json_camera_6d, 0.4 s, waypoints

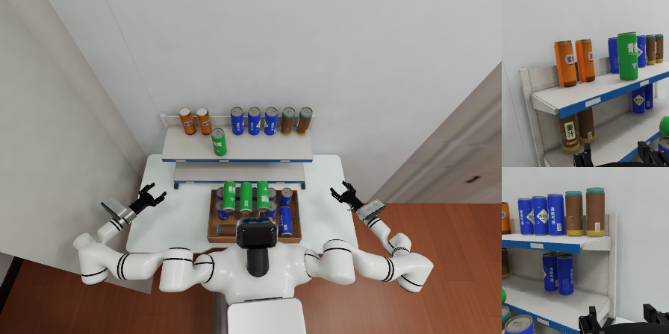R 403 93 1197, -47 -64 60, 87 -43 23, 62. L -405 101 1137, 55 -59 59, 81 54 -23, 62. Camera 1319, 0 -51 -86
{"right": {"position": [0.403, 0.093, 1.197], "rotation": [-0.108, -0.639, -0.761, 0.874, -0.427, 0.234], "gripper": 0.062}, "left": {"position": [-0.405, 0.101, 1.137], "rotation": [0.186, -0.606, -0.773, 0.812, 0.538, -0.226], "gripper": 0.062}}

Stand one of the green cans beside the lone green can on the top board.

{"right": {"position": [0.373, 0.131, 1.079], "rotation": [-0.367, -0.732, -0.575, 0.677, -0.634, 0.375], "gripper": 0.062}, "left": {"position": [-0.402, 0.109, 1.044], "rotation": [0.540, -0.666, -0.514, 0.610, 0.731, -0.306], "gripper": 0.062}}
